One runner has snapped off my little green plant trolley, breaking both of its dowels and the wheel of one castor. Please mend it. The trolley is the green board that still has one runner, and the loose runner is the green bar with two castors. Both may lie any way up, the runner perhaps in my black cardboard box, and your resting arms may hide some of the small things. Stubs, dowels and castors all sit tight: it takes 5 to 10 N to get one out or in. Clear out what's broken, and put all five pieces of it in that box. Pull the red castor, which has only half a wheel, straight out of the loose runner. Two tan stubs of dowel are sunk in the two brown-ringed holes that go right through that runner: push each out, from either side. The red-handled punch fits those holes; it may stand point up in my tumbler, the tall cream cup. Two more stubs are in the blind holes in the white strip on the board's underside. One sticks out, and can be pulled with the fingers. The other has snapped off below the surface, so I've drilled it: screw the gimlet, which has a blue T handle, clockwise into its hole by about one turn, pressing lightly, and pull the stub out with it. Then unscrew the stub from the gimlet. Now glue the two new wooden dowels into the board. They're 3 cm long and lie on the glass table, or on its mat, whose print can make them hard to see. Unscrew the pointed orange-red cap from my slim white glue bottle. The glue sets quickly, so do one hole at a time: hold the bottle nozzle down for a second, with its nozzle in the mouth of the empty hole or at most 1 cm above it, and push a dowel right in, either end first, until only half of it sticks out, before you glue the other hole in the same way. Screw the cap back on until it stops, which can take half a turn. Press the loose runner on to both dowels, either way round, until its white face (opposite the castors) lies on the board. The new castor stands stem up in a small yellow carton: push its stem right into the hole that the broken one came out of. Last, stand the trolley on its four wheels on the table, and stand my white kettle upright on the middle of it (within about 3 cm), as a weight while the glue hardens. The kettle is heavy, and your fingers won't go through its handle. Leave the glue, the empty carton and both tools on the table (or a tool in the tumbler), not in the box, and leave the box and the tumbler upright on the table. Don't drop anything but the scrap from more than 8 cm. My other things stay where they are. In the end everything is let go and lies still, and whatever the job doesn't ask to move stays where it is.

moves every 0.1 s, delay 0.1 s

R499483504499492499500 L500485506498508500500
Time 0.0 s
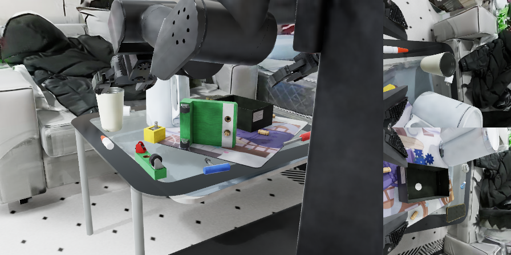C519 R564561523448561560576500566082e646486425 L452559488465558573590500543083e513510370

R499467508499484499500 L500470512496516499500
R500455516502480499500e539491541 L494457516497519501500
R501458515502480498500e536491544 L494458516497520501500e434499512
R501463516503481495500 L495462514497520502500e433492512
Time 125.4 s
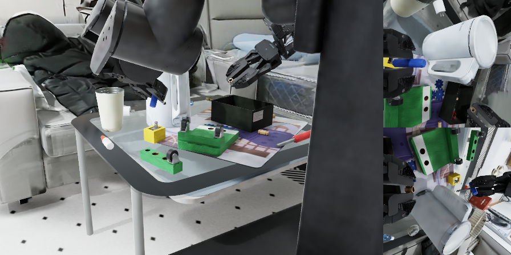C519 R530560529420559488456456579014e652480511 L476564499532565569591499458017e490513380

R514529522498502493490 L468521510503504499490
R510521515499502495490 L478514507
R507513510499501496490 L478514508502502499490
R505509507 L476518510503503499490
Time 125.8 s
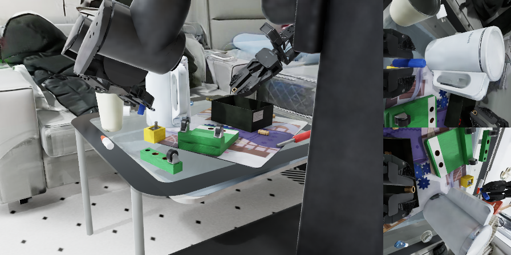C519 R534569535425565488454462580014e649483511 L466571503536562570589500454017e484514385

R505510508499501498490e497508496 L472521510502503499490
R504508506e498506496 L482513507501502499490
R504507507500501498490 L489514505501501499490
R505508507500501497490 L495517503
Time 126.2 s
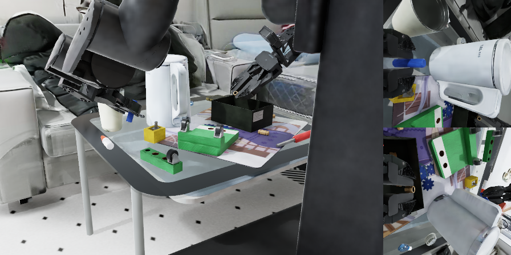C519 R535572537427567487453465581014e648485511 L457578506539560570587500451017e478514393

R504507506 L496518501500501499490
R504507505 L498514503
R504506504499500499490 L498511503
R503504502 L500506502
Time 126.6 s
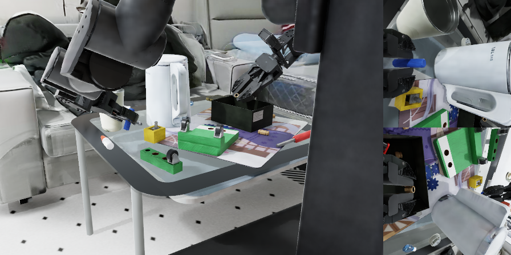C519 R537575539428568487453466582014e647486511 L455584506540559570587500450017e476514397

R502504503500501499490 L501505501
R503505504500501498490 L502506501
R503507505 L502507501
R503507506499500498490 L502507501
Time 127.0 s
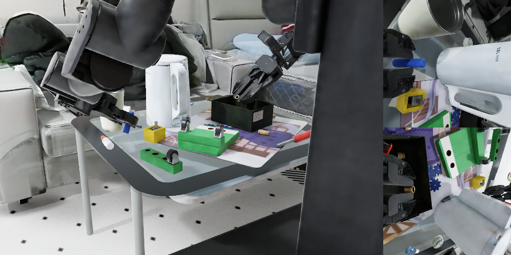C519 R537576540429569487453467582014e647487511 L455587506540559570587500450017e476514399

R504507504 L502507501
R503504504 L502505501
R502502502 L502502501
hold
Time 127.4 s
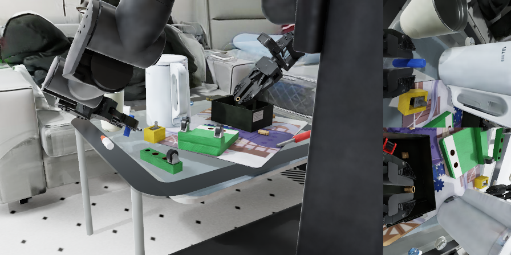C519 R538578541430570486453469582014e645488511 L455589506540559570587500450017e476514400

L502500501
L502500501
L502500501
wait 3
R500500500500501500530 L500500500501500500526
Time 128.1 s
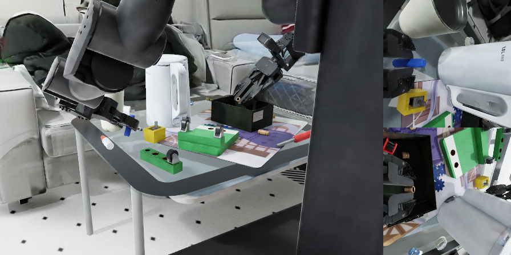C519 R538578541430570487452469582014e645488511 L455589507540559570587500450017e476514400

R500500500500501500530 L500500500501500500526
R500500500500500500526 L500500500500500499523
R500500501500500500511 L500500500500500499510
hold
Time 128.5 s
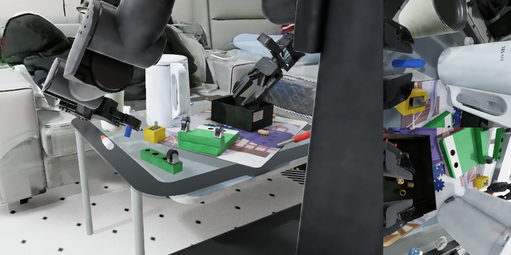C519 R538578541430570487453469582041e645488511 L455589507541559570587500450040e476514400

hold
hold
hold
R500496500 L494490490500501502500
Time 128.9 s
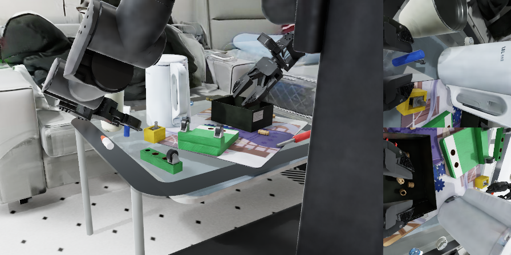C519 R538578541430571487453469582042e646488511 L455589507541559570587500450041e476514398

R500492500 L488480480500501504500
R501490500 L483477473500500505500
R501494499 L489486480500500503500
R501497499 L494486483500501510500
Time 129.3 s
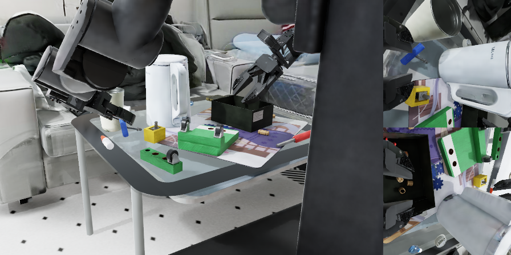C519 R538576541430570487453469583042e646487511 L452582500539560570586504449042e476512391

L495479482500501517500
L496476481500502520500
L498478481499503520500
L498482483499503519500
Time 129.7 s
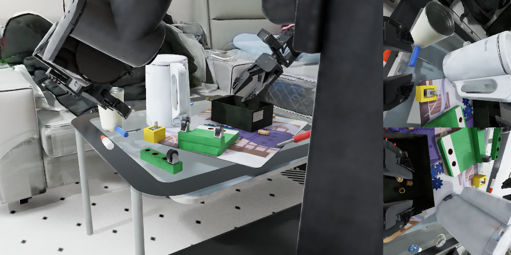C519 R538575541430570487453469583042e647486512 L450572493524568569581526447042e478508378

L498485483499503520500
L498492483498503520500
L499496483498503519500
L499503483498503519500
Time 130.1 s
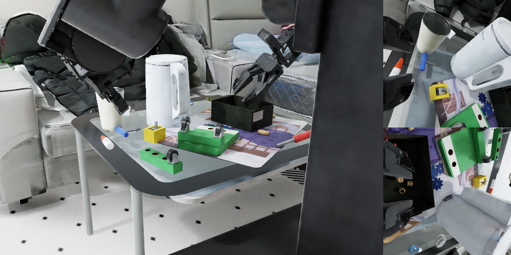C519 R538575541430571487453469583042e647486512 L448568487505574567568546444042e480504368

L500508483497504519500
L501516483496504519500
L501520484496504519500
L503522485496504517500
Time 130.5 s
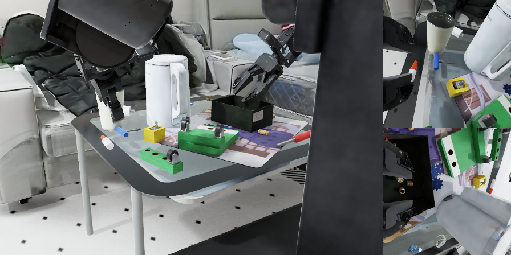C519 R538575541430571487453469583042e647486512 L447573481487576564550560438042e482500362

L502520487497503514500
L501518489497502511500
L502511493498501506500
L502508496498501505500
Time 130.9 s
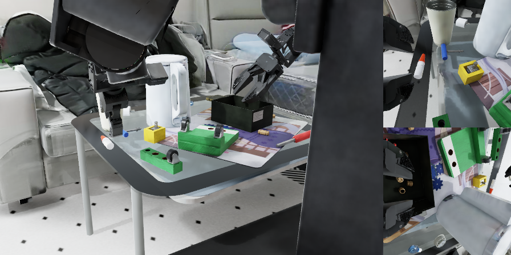C519 R538575541430571487453469583042e647486512 L447578477477575562539565435042e483500360

L500508495498501506500
L501509496499501505500
L500508496499501505500
L500508495498501505500
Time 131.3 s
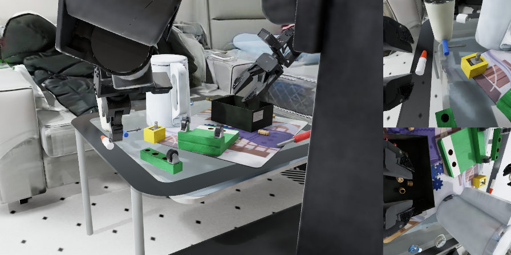C519 R538575541430571487453469583043e647486512 L446581475472575560533566433042e484500360

L501507496499501505500
L501507497499501505500
L501505497
L501502499497506505500
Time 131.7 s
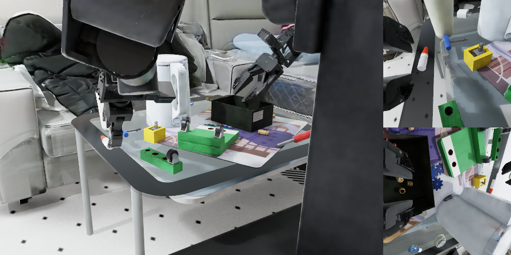C519 R538575541430571487453469583043e647486512 L446584474468574559528567431042e485500361

L500500500496511509500
L500500500491523518500
L500500500487532525500
L499500500485535528500
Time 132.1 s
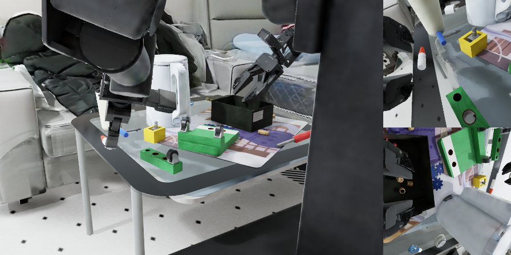C519 R538575541430571487453469583043e647486512 L447584474468574559498562422042e478497361

L500501500485535528500
L500501500486535528500
L499500499486534528500
L499500499485534528500
